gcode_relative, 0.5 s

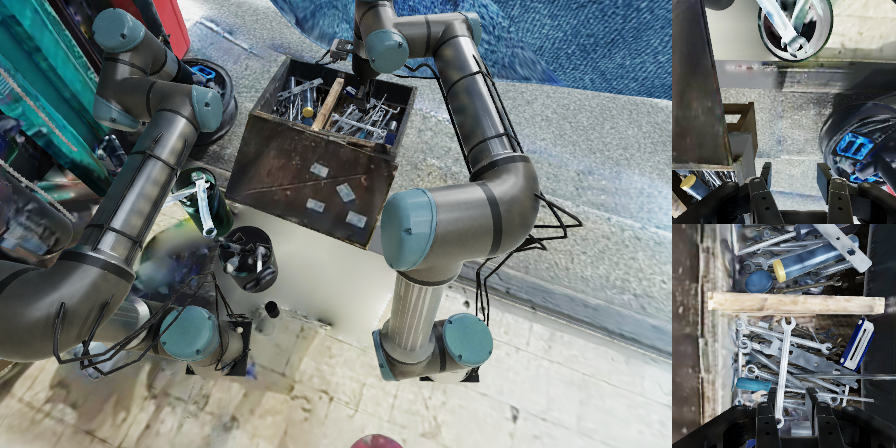R 580 -78 345, 2 -2 -100, 96 -29 2, 33. L 539 334 384, 40 -13 -90, 32 95 0, 51. Camera -175 -9 1088, 47 0 -88, 2 -100 1

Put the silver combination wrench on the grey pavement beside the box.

T1 G91 G1 X-1.4 Y-1.4 Z-18.7 A-0.1 B0.1 C0.1 S32.9
